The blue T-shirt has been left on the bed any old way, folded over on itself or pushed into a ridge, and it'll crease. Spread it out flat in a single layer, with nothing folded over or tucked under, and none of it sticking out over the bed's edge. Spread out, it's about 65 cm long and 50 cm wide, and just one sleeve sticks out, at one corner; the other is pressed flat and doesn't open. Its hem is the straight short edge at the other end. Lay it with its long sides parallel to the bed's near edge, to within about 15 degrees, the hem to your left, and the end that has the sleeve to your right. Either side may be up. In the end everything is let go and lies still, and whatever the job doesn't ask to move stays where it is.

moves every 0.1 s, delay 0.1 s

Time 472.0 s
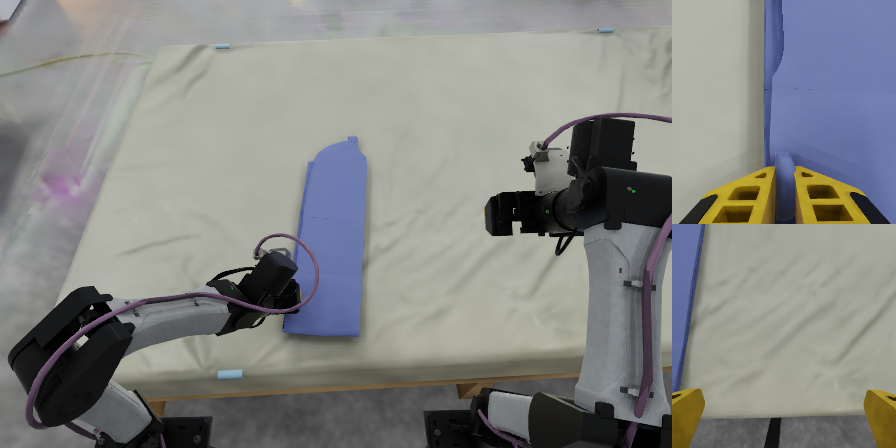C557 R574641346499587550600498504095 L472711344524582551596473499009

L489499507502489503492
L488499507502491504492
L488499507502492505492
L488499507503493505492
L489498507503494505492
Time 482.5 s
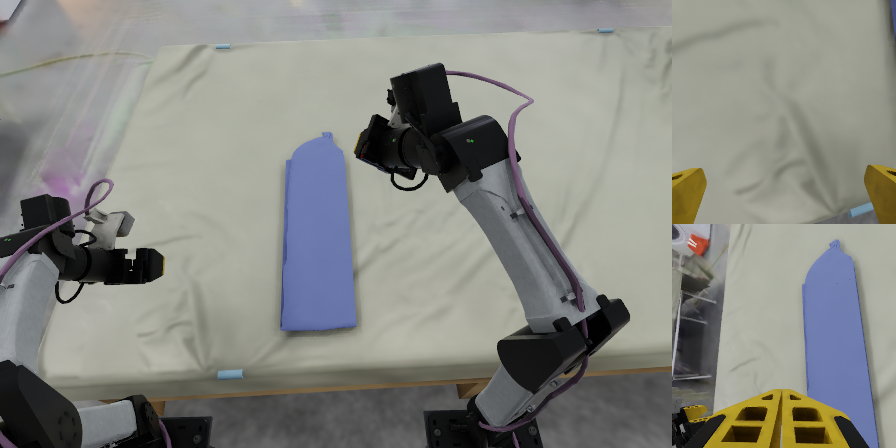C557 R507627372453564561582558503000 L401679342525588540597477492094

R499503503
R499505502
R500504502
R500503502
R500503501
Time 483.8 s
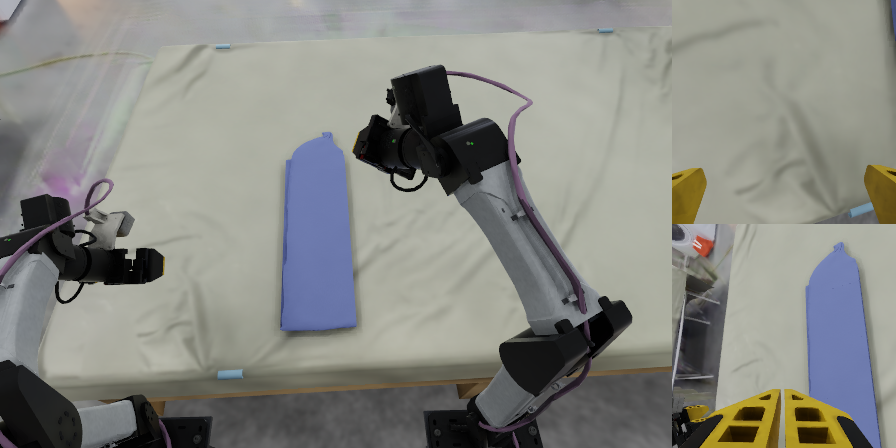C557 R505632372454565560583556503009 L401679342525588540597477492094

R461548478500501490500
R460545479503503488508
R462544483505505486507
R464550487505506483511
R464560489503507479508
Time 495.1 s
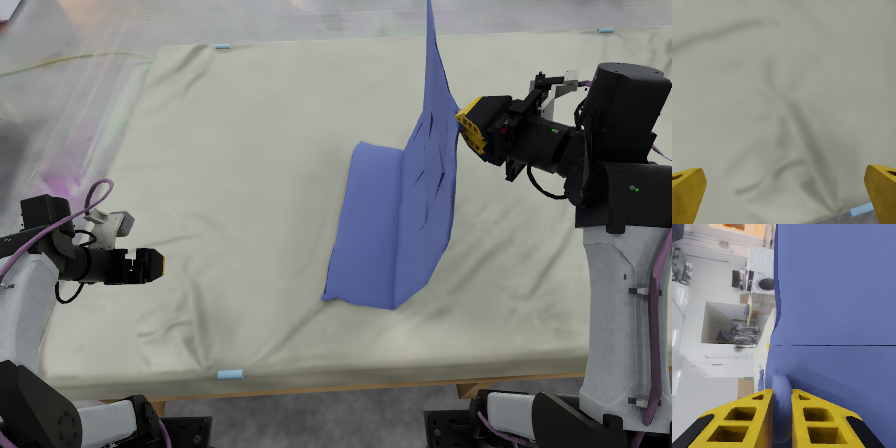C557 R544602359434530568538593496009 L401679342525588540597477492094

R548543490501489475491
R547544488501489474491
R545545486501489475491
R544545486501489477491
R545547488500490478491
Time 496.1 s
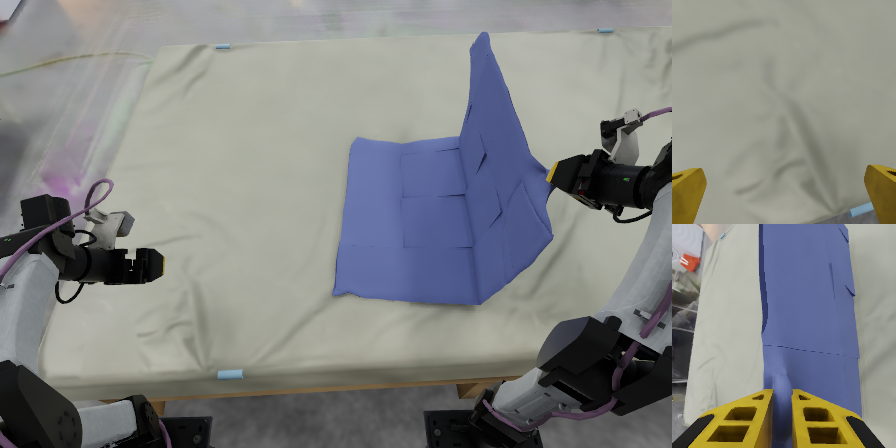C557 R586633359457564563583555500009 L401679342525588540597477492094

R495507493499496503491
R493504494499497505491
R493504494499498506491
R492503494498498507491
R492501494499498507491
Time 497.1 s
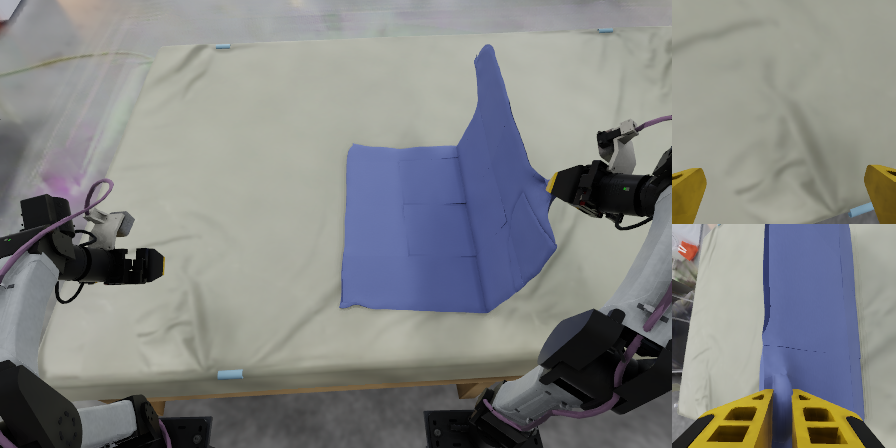C557 R585635357453564561582557503009 L401679342525588540597477492094

hold
hold
hold
hold
R514506501501500496491
R527512502501500492491
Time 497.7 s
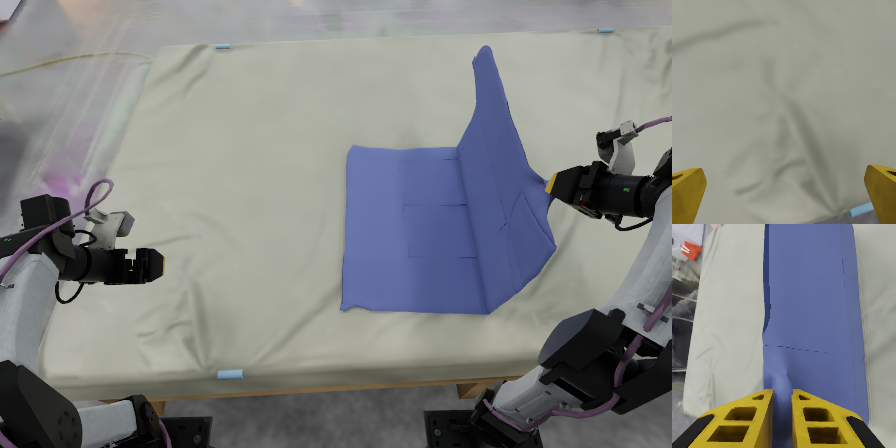C557 R585635357453564561582558503009 L401679342525588540597477492094

R544522503501500488491
R556532506500499485491
R565540508499499484491
R569544509499499484491
R567545508499498485491
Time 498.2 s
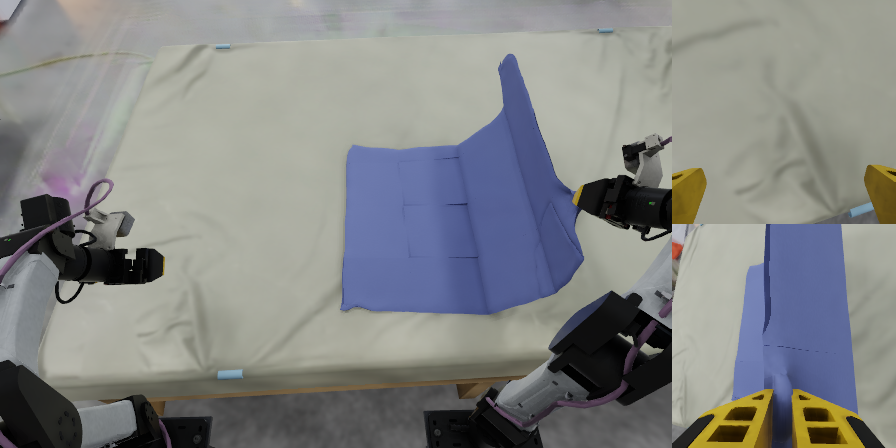C557 R604645357461567563587549502009 L401679342525588540597477492094

R565546508499497486491
R563548508499497487491
R562549508499497488491
R560549507499498489491
R560550506498498490491
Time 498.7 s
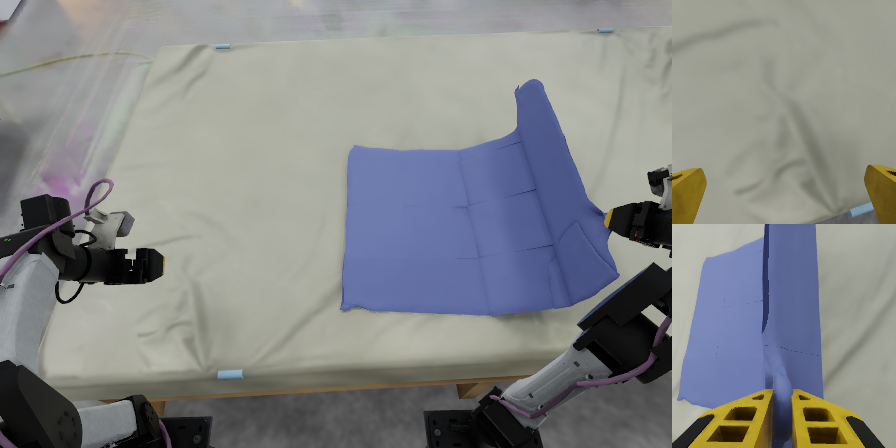C557 R626663358466571562591541503009 L401679342525588540597477492094

R558553506498498491491
R557555506498498492491
R553558505498498494491
R551560504497498495491
R547563503497498495491
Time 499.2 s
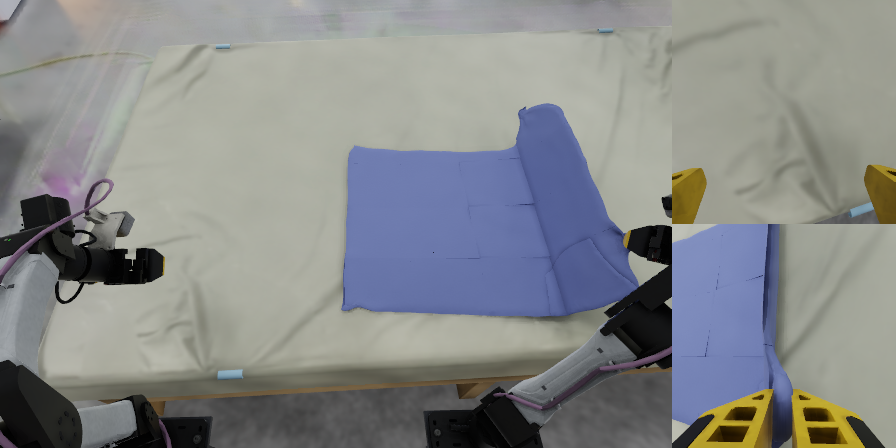C557 R645683359468572561593537504009 L401679342525588540597477492094

R543566502496498496491
R533567502496498497491
R525569502495498499491
R516558500495498499491
R512548501495498498491
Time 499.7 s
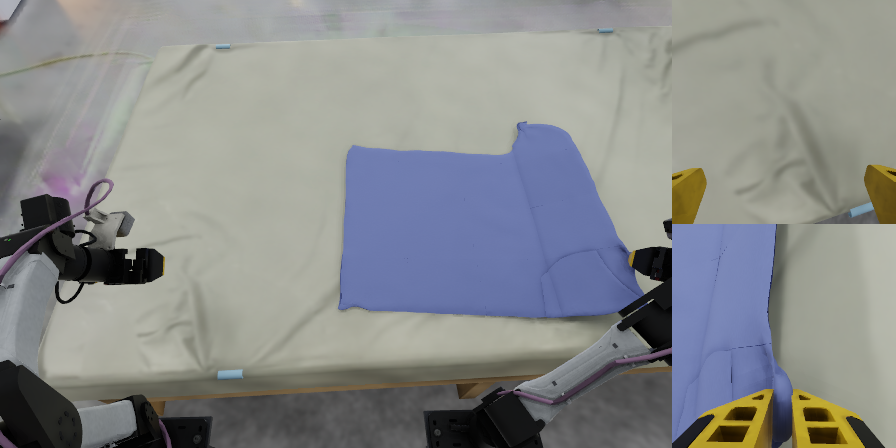C557 R657701359468572562592538503009 L401679342525588540597477492094

R511543500495497496491
R512544499494497495491
R511541499494497495522
R511537499494496494521
R509532498493496494516
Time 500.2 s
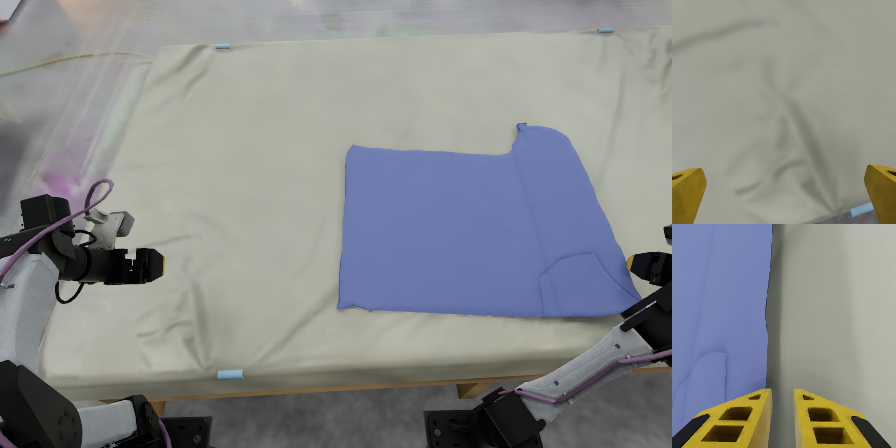C557 R660706360469571563593536504028 L401679342525588540597477492094

R505521497493498498500
R503497496494500494500
R500482494493502490500
R495469489493504484518
R494453487494505477518
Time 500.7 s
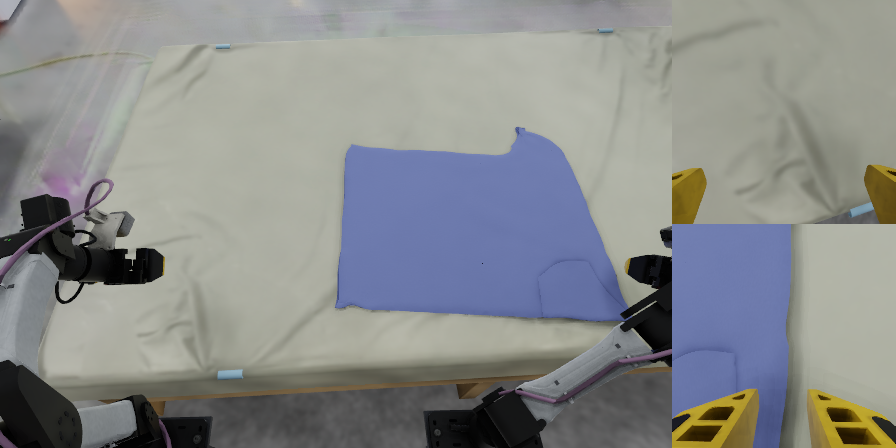C557 R659705358473575561595531505037 L401679342525588540597477492094

R494447485496506472539
R495451483496507471530
R493464478495508475534
R493473475495508480519
R499488482495507486510
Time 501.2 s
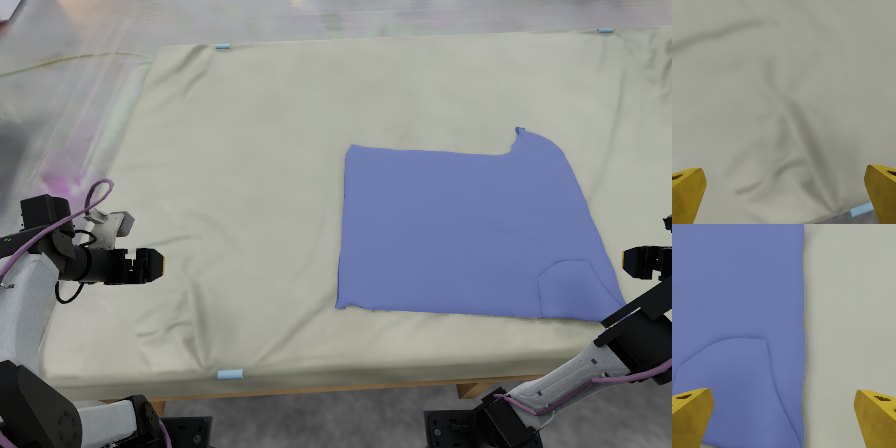C557 R652683350499579562600500502093 L401679342525588540597477492094

R505498490495506492500
R510506496495505496500
R508511497494505498500
R507511496494505499500
R506511496494505500500
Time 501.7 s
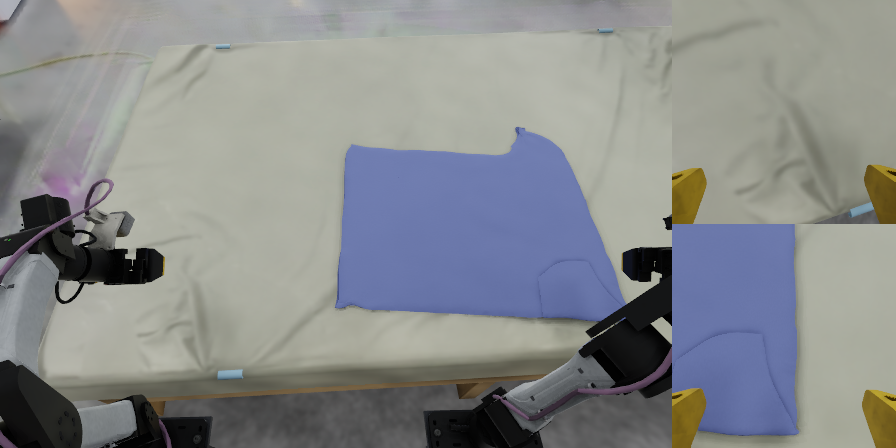C557 R652679348506579561600492500093 L401679342525588540597477492094

R504510497495504500500
R502509499497502501500
R501508500
R500507501
R499505501
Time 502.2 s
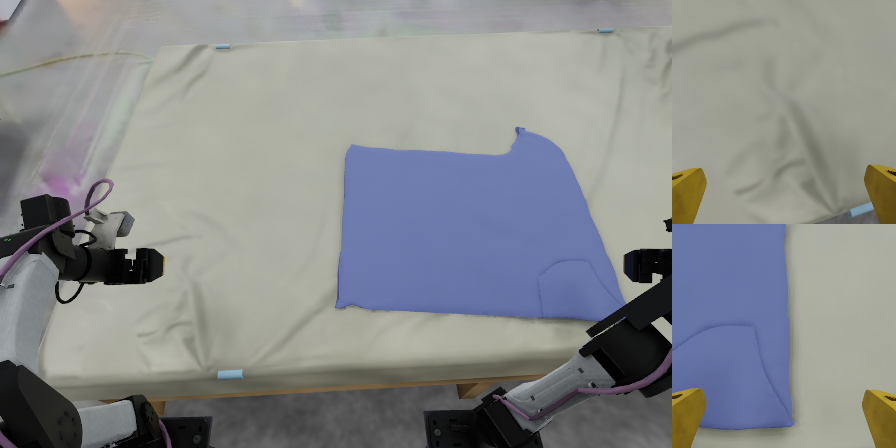C557 R653681347508581558600492497093 L401679342525588540597477492094

R499502501
hold
hold
hold
hold
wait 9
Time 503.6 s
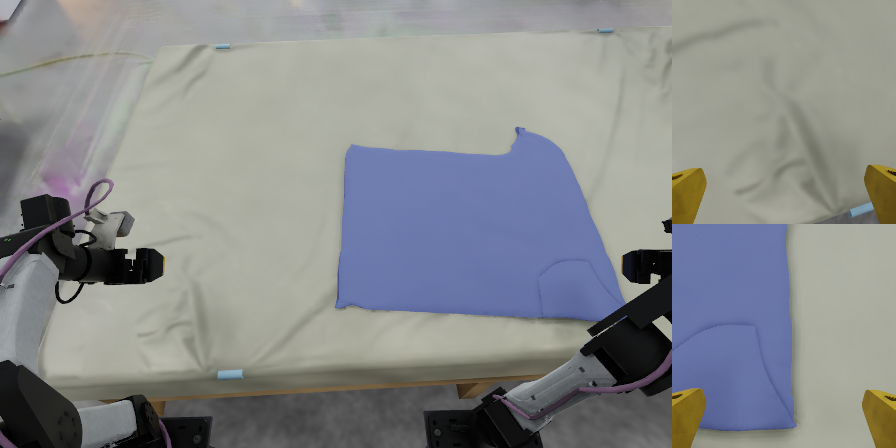C557 R653682348508581558600493497093 L401679342525588540597477492094

done
